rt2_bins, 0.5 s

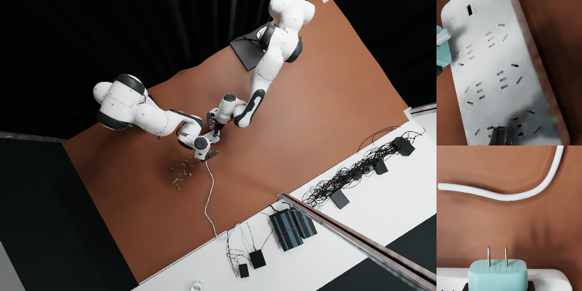R 394 -299 58, 0 0 -100, -4 -100 0, 43. L 358 -197 39, 32 -49 -81, -79 34 -51, 0. Camera 498 -252 1343, -5 3 -100, 52 86 0

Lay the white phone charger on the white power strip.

0 117 126 112 128 128 128 245 128 128 128 128 128 128 254
